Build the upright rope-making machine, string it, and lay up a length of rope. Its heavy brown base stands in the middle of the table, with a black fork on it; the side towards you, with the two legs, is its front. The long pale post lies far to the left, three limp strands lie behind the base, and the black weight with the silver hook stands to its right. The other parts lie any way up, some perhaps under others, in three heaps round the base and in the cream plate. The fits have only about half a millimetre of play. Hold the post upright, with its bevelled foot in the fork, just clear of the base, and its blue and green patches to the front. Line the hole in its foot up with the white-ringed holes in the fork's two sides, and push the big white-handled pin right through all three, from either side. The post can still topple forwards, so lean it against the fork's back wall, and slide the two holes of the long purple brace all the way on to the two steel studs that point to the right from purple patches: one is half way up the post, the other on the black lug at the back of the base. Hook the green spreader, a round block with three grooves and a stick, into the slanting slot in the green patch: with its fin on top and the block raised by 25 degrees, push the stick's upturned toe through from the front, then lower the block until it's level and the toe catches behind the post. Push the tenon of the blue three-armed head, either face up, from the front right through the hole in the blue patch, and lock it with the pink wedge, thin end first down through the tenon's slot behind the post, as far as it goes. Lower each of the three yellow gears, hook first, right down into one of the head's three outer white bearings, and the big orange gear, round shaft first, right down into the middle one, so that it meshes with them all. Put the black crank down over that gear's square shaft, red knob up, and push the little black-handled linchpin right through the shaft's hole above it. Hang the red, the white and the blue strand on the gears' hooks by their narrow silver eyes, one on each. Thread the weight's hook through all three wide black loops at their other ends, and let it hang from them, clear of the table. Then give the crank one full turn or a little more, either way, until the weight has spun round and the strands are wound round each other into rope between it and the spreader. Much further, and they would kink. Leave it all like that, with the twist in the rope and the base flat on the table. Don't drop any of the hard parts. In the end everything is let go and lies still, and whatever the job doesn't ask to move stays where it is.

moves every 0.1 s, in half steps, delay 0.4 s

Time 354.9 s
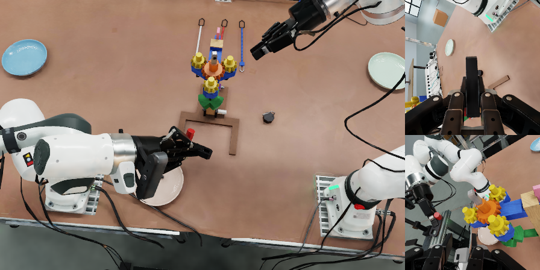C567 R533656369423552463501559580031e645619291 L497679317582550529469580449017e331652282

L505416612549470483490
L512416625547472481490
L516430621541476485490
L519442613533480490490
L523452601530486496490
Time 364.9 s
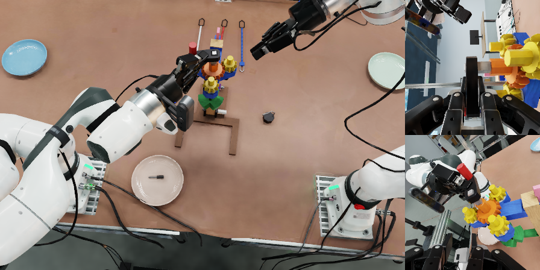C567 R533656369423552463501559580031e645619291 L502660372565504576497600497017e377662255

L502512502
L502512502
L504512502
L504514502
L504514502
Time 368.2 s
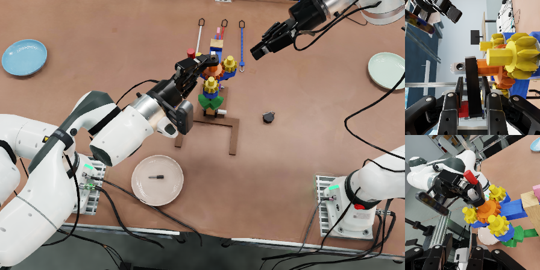C567 R533656369423552463501559580031e645619291 L502665372565503576499600498029e378664254

L442532446492494503500
L449552461486490505500
L458576471480486507500
L464588468475484510508
L466594466471484512508
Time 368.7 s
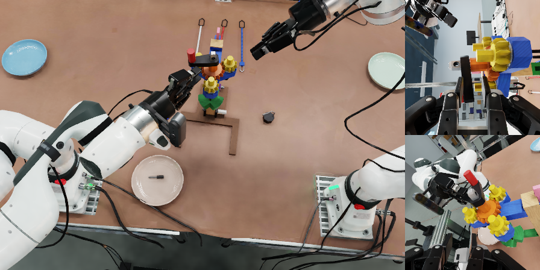C567 R533656369423552463501559580031e645619291 L496667363565507576496600495029e366673252

L472582466473486512507
L475582462471488514500
L479588457467488516500
L486578463471490514500e471476516
L487580459469490516500e477458516
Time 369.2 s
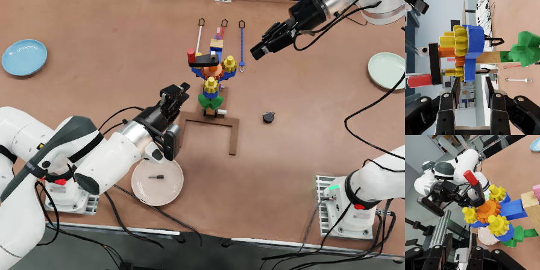C567 R533656369423552463501559580031e645619291 L489681358556522580491597480037e353686252

L485586459465488518500
L490578463469492518500
L491586456465492520500
L491596454459490523500
L495584458465492520500e503406520
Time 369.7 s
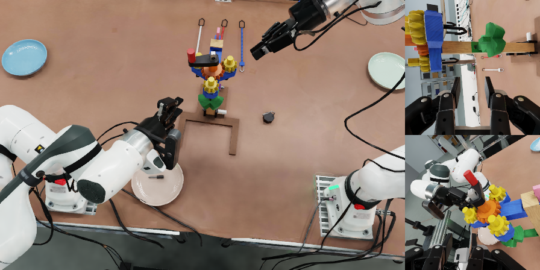C567 R533656369423552463501559580031e645619291 L483695354545541579488591460037e347688254

L495592454459492521500e509394521
L493600450455490523500
L493584456461494521500
L495588454459492521500
L493594452455490523500
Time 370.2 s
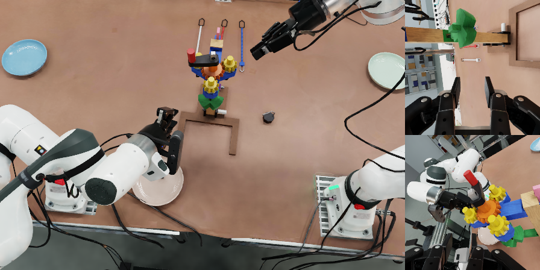C567 R533656369423552463501559580031e645619291 L479706350534557575487582444037e347683255

L497580458461492519500
L497586452457492519500
L497594446453490519500
L499582450459492517500
L499588446455492519500
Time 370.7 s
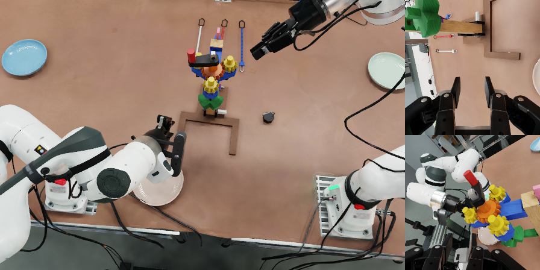C567 R533656369423552463501559580031e645619291 L475718346523571566485570430037e349673257

L496596442453490519500
L499584446457492517500
L496592442457490517500
L496598438453490519500
L496588438457492517500
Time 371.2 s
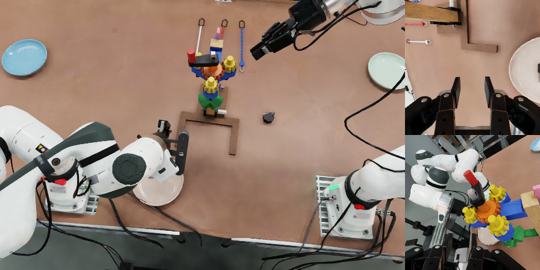C567 R533656369423552463501559580031e645619291 L472731343510585552487552416037e356663259

L496592436457490517500
L496594432455490517500
L496590432455490515500e580414559
L494592432457490515500e584414565
L498588432457492513500
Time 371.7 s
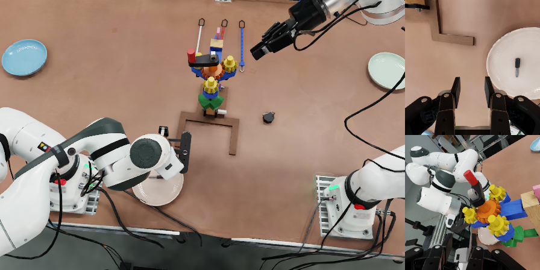C567 R533656369423552463501559580031e645619291 L468745339498593536491535407037e366653262

L502582432460492509500
L506572435464494506500
L510554441470498504500
L512542445474500502500
L515536447476500500500
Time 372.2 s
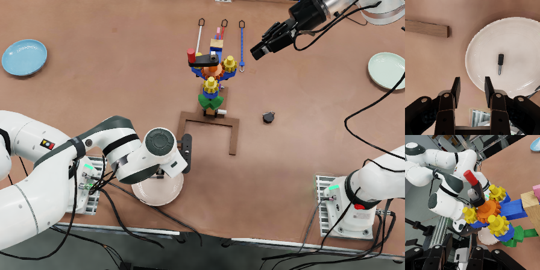C567 R533656369423552463501559580031e645619291 L464758335488597520497520402037e376645267

L515532449478502499500
L513530451480502499500
L515528451480504499500
L515526453480504497500
L517526453480504497500
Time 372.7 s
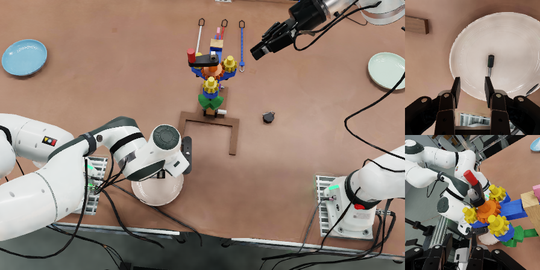C567 R533656369423552463501559580031e645619291 L462766332483598510502511401037e384640272

L517522453480504497500
L517518455482504497500
L519512457482506497500
L521508459484506495500
L521506459484508495500
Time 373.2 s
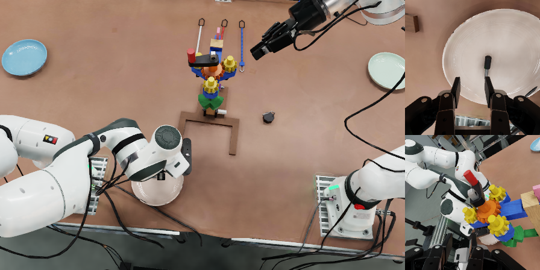C567 R533656369423552463501560580031e645619291 L461770330481598507504508400037e388639273

L519506459484508495500
L519506459484508495500
L516506463486506497500
L510504473488504497500
L505502486492502499500
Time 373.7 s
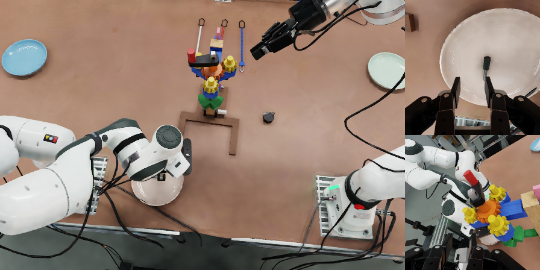C567 R533656369423552463501560580031e645619291 L461771330481598506504507400037e389638274

L502500494
hold
hold
L498498506
L498498506
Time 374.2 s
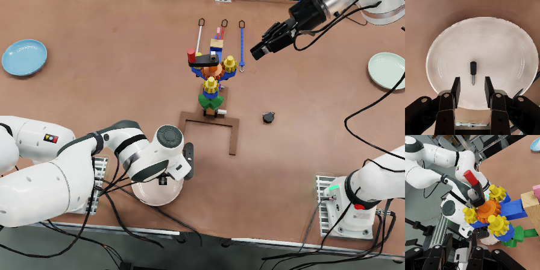C567 R533656369423552463501560580031e645619291 L464772325483599499502499400037e390636277

L498498506
L498498506
L498498506
L498498506
L498498506
L498498506
L498500504
L498500504
L498500504
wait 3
L496502498
L496502496
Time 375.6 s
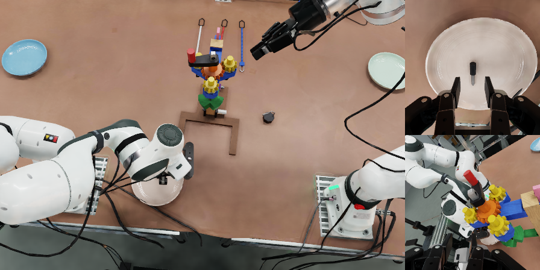C567 R533656369423552463501560580031e645619291 L464772325483599499502499400037e391635278

L496502498
L496502498
hold
hold
hold
hold
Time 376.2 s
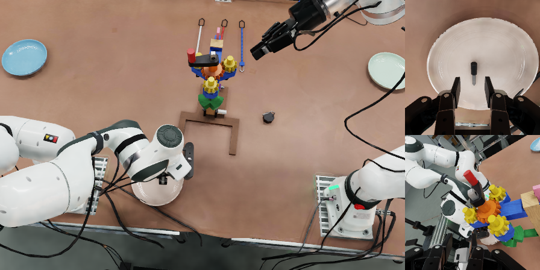C567 R533656369423552463501560580031e645619291 L464772325483599500501500400037e390636277

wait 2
L498506498500502496500
L496510498499504492500
L494516498501506486500
L494518500501508484500
L492520501501508484500
L492516501501508486500
L494516498499506488500
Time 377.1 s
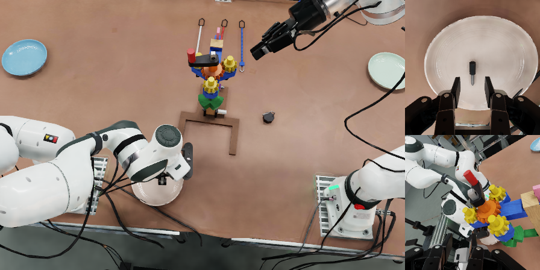C567 R533656369423552463501560580031e645619291 L463773325484599499502499400037e390636277

L496518496497506490500
L497520492497506492500
L497522490495506492500
L497522488495504492500
L497524488493504492500e520478531
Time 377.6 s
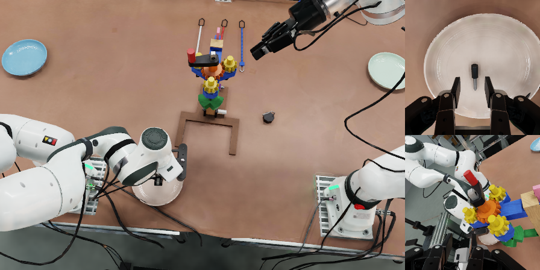C567 R533656369423552463501560580031e645619291 L462776326493600501498501400037e386636276

L497524488492504493500
L499520488492504495500
L501518488492502497500
L503518486492502497500
L503520484490502499500
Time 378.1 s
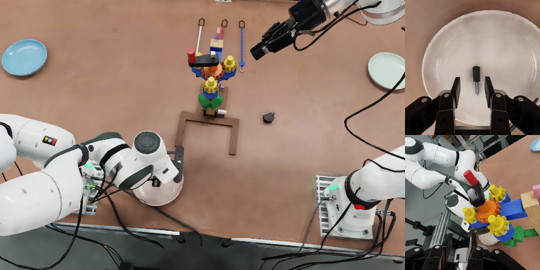C567 R533656369423552463501560580031e645619291 L461779326498600504496503400037e386637275

L505522484490502499500
L507518482490502499500
L513516481490502497500e534484528
L517514477490502497500e532486524
L517512477492502497500
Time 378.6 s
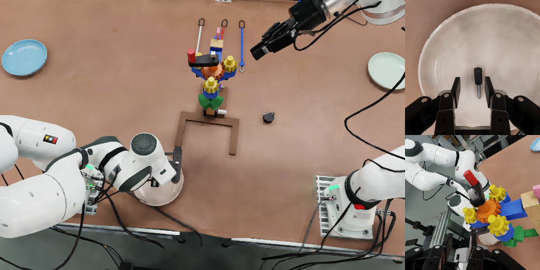C567 R533656369423552463501560580031e645619291 L460782327499600504495504400037e389638275

L517510481492500497500
L517508483494502496500
L517508485494502496500
L517508487494502496500
L519504487494502496500
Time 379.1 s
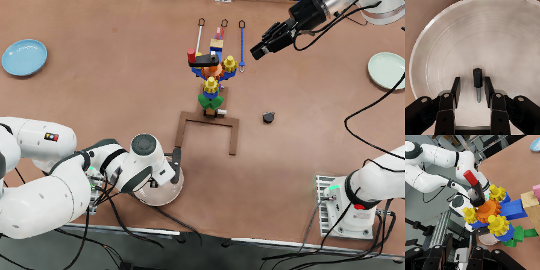C567 R533656369423552463501560580031e645619291 L459786326499600503496503400037e392639274

L500500500500500500500
L500500500
hold
hold
L502496496
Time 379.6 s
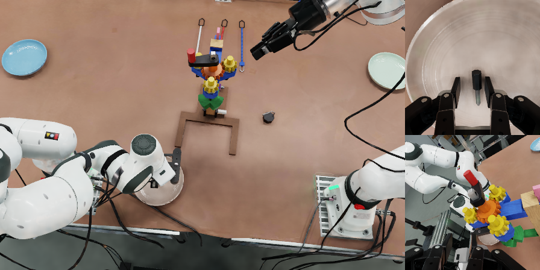C567 R533656369423552463501560580031e645619291 L459787326499600502495502400037e394639274

L506494494498500500500
L509492489
L515492485496500498500
L517494483
L517496483494500498500
L517498481494500498500
L515498483494500498500
L515498483494500498500
L515498483494500498500
L515498483494500498500
L515498483494500498500
L513498483
L509498485
L503498488
L500498494
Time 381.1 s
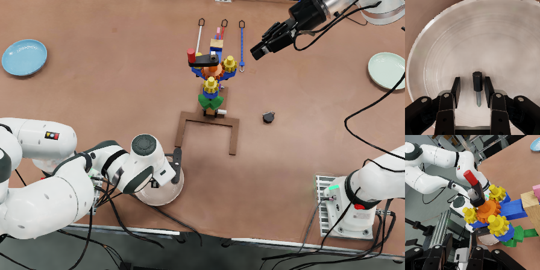C567 R533656369423552463501560580031e645619291 L460787326500600502495502400037e394639275

L496498500
L494498504
L494498506
L494500506
L496500506
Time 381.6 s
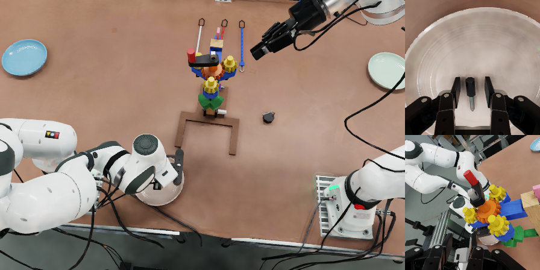C567 R533656369423552463501560580031e645619291 L462787324501600499496499400037e395637277

L496500506
L496500506
L496500506
L498500504
hold
hold
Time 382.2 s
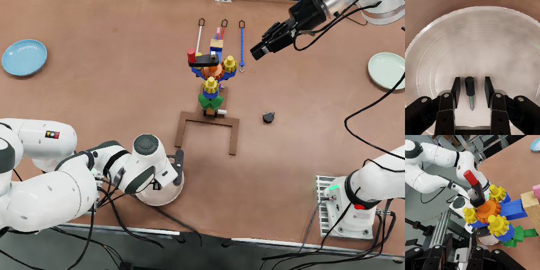C567 R533656369423552463501560580031e645619291 L462787324500600499495499400037e396637278

hold
L500498500502500500463
L500498500502500500463
L500484500502500500466
L500472500502500500483
L498454498500498500488
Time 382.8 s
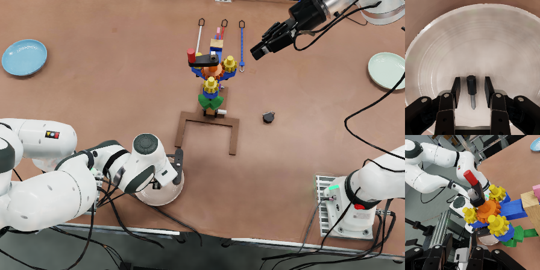C567 R533656369423552463501560580031e645619291 L462787324500600499496499400035e395636278

L495446492498496502489
L491444489496496502489
L491446487496496502490
L489464489
L492482493
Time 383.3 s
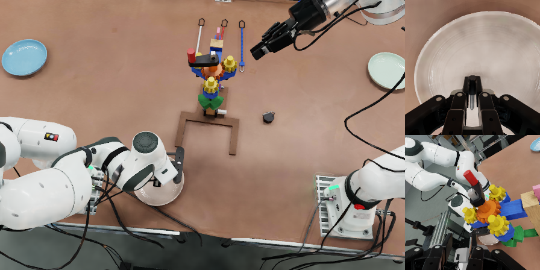C567 R533656369423552463501560580031e645619291 L463781326501600501493501400012e391635279

L492494499
L494500500502494502490
L496500502502494502490
L496498502502494502490
hold
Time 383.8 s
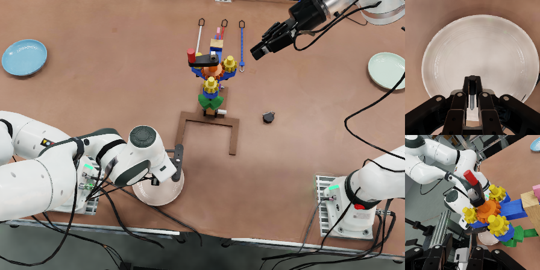C567 R533656369423552463501560580031e645619291 L462774324501600499493499400012e383632281

hold
L500498504
L502498502
hold
hold
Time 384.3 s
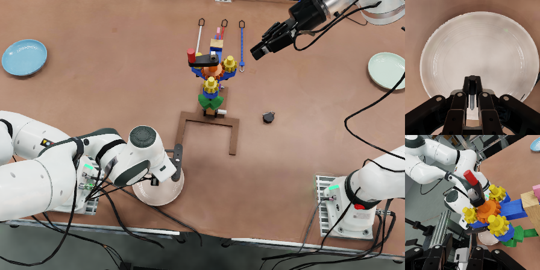C567 R533656369423552463501560580031e645619291 L461774324500600499495499400012e382633280

hold
hold
hold
hold
L496478504498498500490
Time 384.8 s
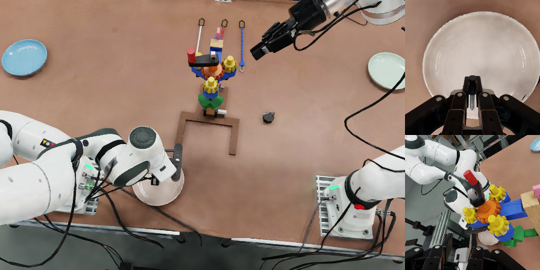C567 R533656369423552463501560580031e645619291 L461774325500600500496500400012e381634279

L491452511498494500490
L483412521500490500490
L476382534502486498490
L471362542504484498490
L469354548506482496490
L469352554506480496490
L470354556506478496490
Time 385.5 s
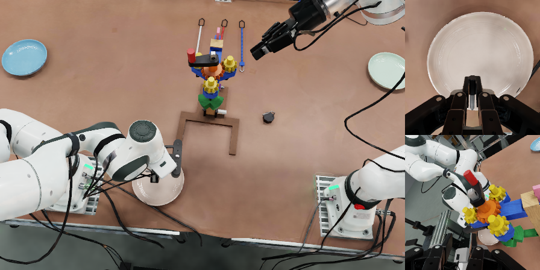C567 R533656369423552463501560580031e645619291 L460765326499600497500497400012e373636277

L474356558504476496490
L480356557502474498490
L486358561500472498490
L490358565500470498490
L495360570498468500490e552478501
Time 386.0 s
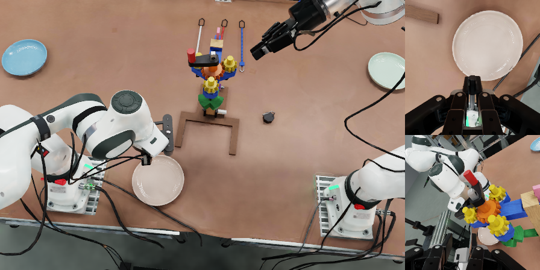C567 R533656369423552463501560580031e645619291 L456740333500600498511498401012e358644271

L497360572498468500490e561464510
L501360574496466500490
L507362576494464500490
L513364579492462501490
L520366585490460501490
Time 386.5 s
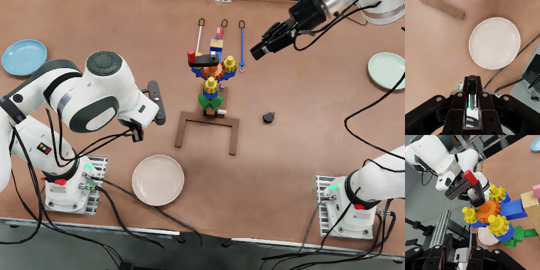C567 R533656369423552463501560580031e645619291 L452713342502600501529500404012e357650267

L526368593488458501490
L530368598488458501490
L539370606486456501490
L545372609486454501490
L553378613486450499490
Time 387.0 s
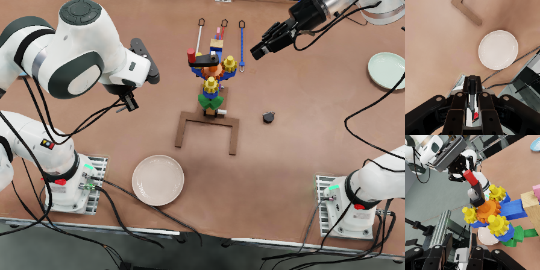C567 R533656369423552463501560580031e645619291 L450687352504600504551501414012e367646267

L560384616486450499490
L568400616486450499490
L574410615488450499490
L579428609488452499490
L583442603488454497490e548440655
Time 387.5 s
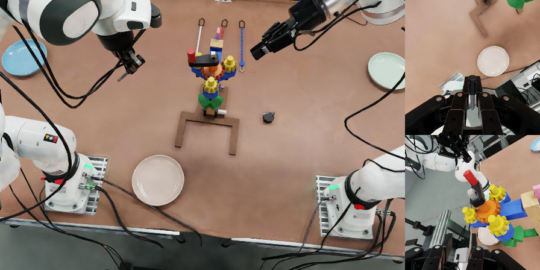C567 R533656369423552463501560580031e645619291 L455663365504600503575499434012e381635278

L568460588488466497490
L571472582490468497490
L575480581490468495490
L589494576490466495490
L597506576490466493490
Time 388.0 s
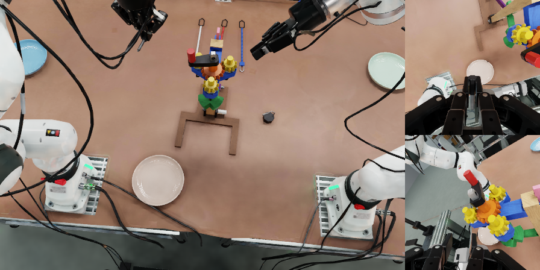C567 R533656369423552463501560580031e645619291 L467648378504600503593498463012e392625295

L601512576491468491490
L603522570491472491490
L602528564491476489490
L602532556489480487490
L577522551489488487490
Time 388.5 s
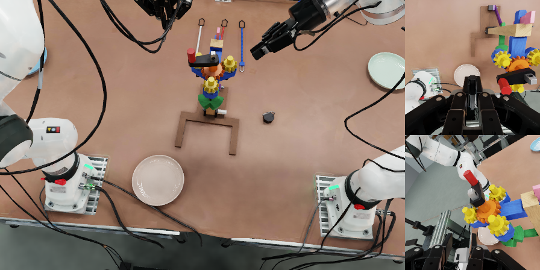C567 R533656369423552463501560580031e645619291 L482647385502600504599499488012e397621311

L569520544487490485490
L561518542487492485490
L559520538487494485490
L556520534487496485490
L552518529487498485490
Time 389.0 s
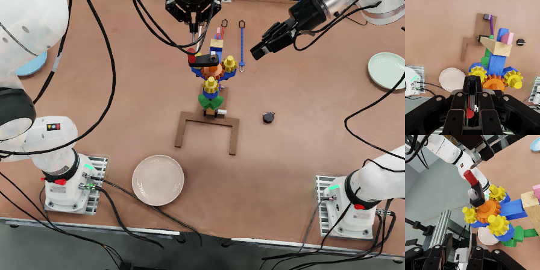C567 R533656369423552463501560580031e645619291 L495653388500600505600500502012e399619325

L542518525487500485490
L533516522487500487490
L525516522489502489490
L523520521491502489490
L523524519491502489490
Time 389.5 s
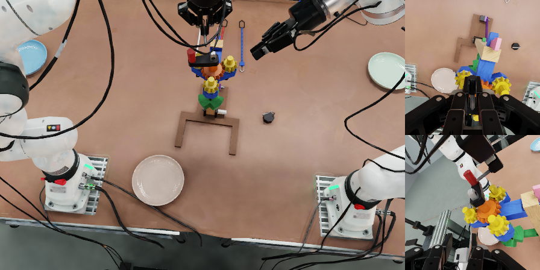C567 R533656369423552463501560580031e645619291 L502657389501600505600499508012e398619336

L523528517491502489490
L519522519491500491490
L515516519491500491490
L513510521491500489490e497500510
L514506523491500489490
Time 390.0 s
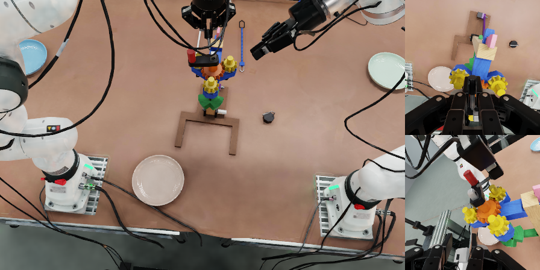C567 R533656369423552463501560580031e645619291 L504659388502600504600498508012e398619338

L512506525491500489490
L512506525493500488490
L509506521493500490490
L505504516496504494490
L503502508
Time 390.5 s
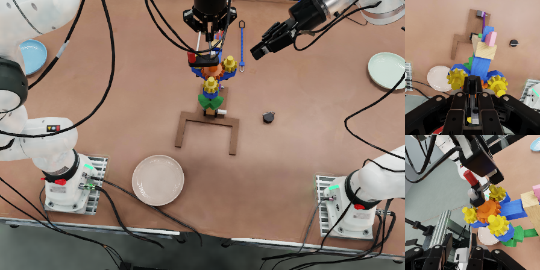C567 R533656369423552463501560580031e645619291 L505660387502600503600497508012e398619338

hold
L504498494
L504498496
hold
hold
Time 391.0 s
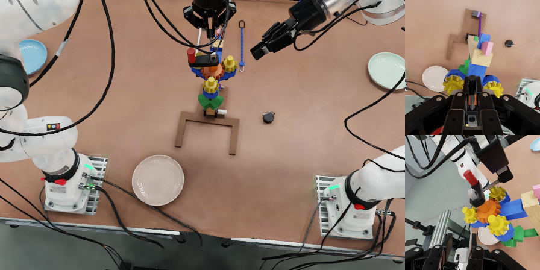C567 R533656369423552463501560580031e645619291 L506661391506600501599493509012e397619339

hold
L500500498496500500490
L500500494492502499490
L499500488490502499490
L499500484488502499490
L497500484490502501490
L495500482492500501490
L495498484492500501490
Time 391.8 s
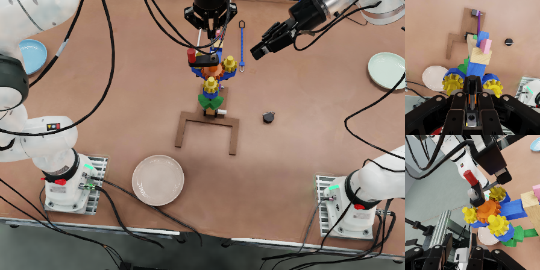C567 R533656369423552463501559580031e645619291 L506661390507600499599493507012e397619339

L493498488
L492498493
L490498495
L490498495
L490498495
